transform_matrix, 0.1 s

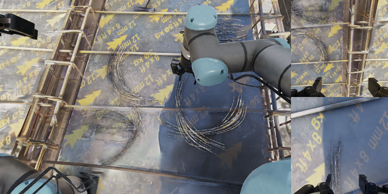R 472 -79 96, 0 -4 -100, -22 -98 4, 54. L 370 366 423, 46 2 -89, 1 100 3, 87. Camera 79 1 767, 41 10 -91, 13 -99 -6
right matrix: 0.977 -0.215 0.003 0.472 -0.215 -0.976 -0.037 -0.079 0.011 0.036 -0.999 0.096; gripper: 0.054
left matrix: -0.888 0.011 0.460 0.370 0.023 1.000 0.019 0.366 -0.459 0.028 -0.888 0.423; gripper: 0.087

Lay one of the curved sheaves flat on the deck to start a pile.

right matrix: 0.993 0.116 -0.003 0.379 0.116 -0.993 -0.010 -0.066 -0.004 0.009 -1.000 0.097; gripper: 0.048
